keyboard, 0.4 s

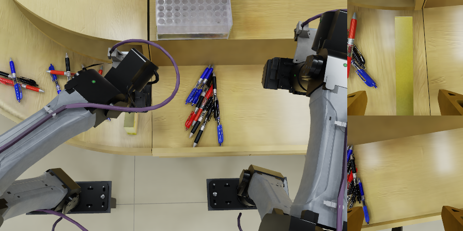R 265 622 282, 7 92 39, 99 -2 -13, 74. L -102 702 272, 1 91 41, 100 1 -4, 66. Camera 837, 1 95 30, 100 -1 0

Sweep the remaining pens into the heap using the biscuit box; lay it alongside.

R> w1 L> x1
